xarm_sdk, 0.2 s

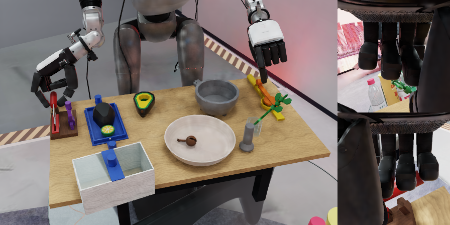R 33 -362 233, 67 -7 -74, -8 -100 2, 18, tips 5 98 210, -9 160 199, -14 78 131, -32 79 122, -51 87 115. L 170 235 302, 25 -24 -94, -81 48 -34, 27, tips -57 -97 195, -70 -169 185, -50 -79 119, -66 -78 108, -83 -83 96. Camera 949 -281 874, -76 22 -62, 28 96 0
right.set_servo_cartesian([33.0, -362.4, 233.3, 178.6, -42.1, -3.9])
right.set_gripper_position(143)
right.move_thumb(4.7, 98.0, 210.3)
right.move_index(-9.5, 160.3, 198.7)
right.move_middle(-14.3, 78.3, 130.8)
right.move_ring(-31.7, 79.4, 121.8)
right.move_little(-51.5, 87.1, 115.3)
left.set_servo_cartesian([170.0, 234.9, 301.6, -160.2, -4.4, -122.0])
left.set_gripper_position(220)
left.move_thumb(-56.9, -97.3, 195.5)
left.move_index(-70.5, -169.5, 185.4)
left.move_middle(-49.7, -79.3, 119.1)
left.move_ring(-65.6, -78.4, 108.0)
left.move_little(-83.2, -83.2, 95.7)

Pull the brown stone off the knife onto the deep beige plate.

right.set_servo_cartesian([32.3, -364.9, 230.0, 178.5, -42.2, -3.8])
right.set_gripper_position(0)
right.move_thumb(4.7, 97.8, 210.3)
right.move_index(-9.5, 160.2, 198.6)
left.set_servo_cartesian([170.0, 234.8, 301.6, -160.2, -4.5, -122.0])
left.set_gripper_position(278)
left.move_thumb(-57.0, -98.1, 195.6)
left.move_index(-70.4, -168.8, 185.4)
